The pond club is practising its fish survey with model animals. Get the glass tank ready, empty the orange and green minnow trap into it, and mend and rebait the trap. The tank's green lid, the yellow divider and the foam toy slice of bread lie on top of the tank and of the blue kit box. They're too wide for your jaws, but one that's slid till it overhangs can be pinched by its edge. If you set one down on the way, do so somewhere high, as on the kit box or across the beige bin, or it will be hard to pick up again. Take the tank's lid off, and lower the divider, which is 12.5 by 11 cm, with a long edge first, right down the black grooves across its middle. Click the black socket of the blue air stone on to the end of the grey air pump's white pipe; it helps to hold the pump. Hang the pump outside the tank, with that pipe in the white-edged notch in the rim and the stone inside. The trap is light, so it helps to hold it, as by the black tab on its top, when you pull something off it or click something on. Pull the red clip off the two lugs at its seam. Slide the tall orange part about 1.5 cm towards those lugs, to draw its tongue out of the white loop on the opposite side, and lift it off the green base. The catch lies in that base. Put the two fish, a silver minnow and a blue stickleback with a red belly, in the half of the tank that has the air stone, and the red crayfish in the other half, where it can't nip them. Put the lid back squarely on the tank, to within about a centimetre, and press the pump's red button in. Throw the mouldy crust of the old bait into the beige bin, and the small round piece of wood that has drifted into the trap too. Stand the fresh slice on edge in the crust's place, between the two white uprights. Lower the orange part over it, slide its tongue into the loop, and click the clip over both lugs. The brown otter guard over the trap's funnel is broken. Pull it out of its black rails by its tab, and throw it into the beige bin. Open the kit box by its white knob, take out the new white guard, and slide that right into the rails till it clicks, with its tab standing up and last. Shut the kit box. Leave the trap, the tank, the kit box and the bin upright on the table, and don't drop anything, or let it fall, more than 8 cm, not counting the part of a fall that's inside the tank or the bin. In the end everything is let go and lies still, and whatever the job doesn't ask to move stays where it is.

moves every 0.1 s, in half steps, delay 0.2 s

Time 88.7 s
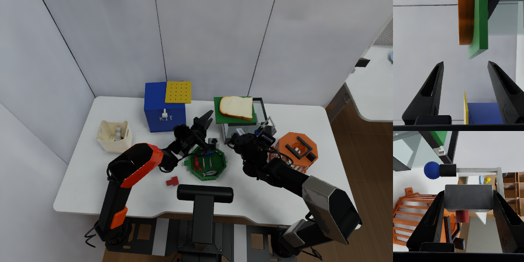C557 R565677368542527587531406514054 L517687394561500579499600501054

R528482501507504480490
R530484501507504480490
R522490499505504488490
R518492499506504492490
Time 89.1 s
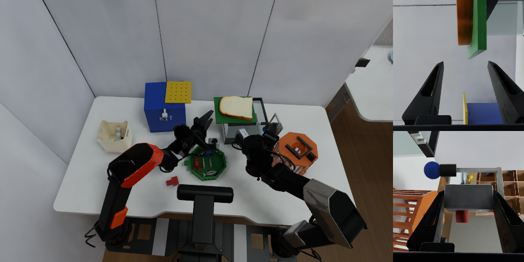C557 R570673369546517587517402510054 L517687394561500579499600501054

R516490501504502490490
R518490501506502490490
R518490499506502490490
R518492499504502490490
